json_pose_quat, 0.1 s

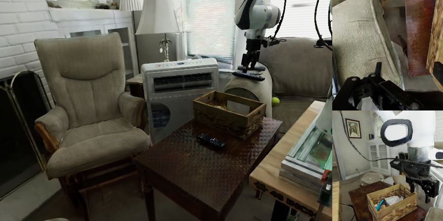R 458 -345 225, 6 3 -100, 1 100 3, 78. Camera -20 682 523, 68 -59 -44, -68 -73 -7
{"arm": {"position": [0.458, -0.345, 0.225], "rotation": [0.030, 0.005, 0.999, 0.016], "gripper": 0.078}}

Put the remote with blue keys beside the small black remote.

{"arm": {"position": [0.472, -0.399, 0.227], "rotation": [0.017, 0.001, 1.000, 0.019]}}
